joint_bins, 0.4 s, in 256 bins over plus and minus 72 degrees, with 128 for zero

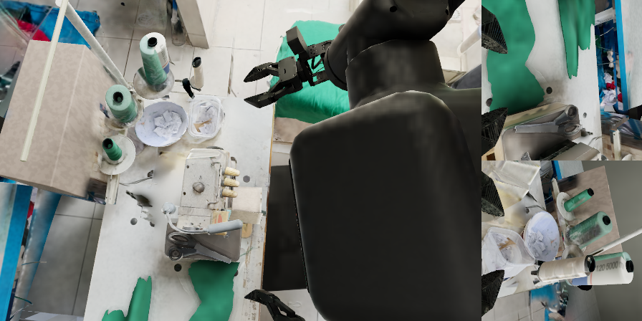R joints 77 -40 -2 -109 -51 -39 4, 156 -383 223, 89 8 -45, -5 -96 -27, 70. L joints 68 49 -4 -144 31 16 28, 195 202 212, 68 -19 -71, -26 -97 0, 70. Camera 188 -2 1012, -1 -22 -98, -100 6 0

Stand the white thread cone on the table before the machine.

144 127 97 121 135 143 132 190 128 128 128 128 128 128 128 189
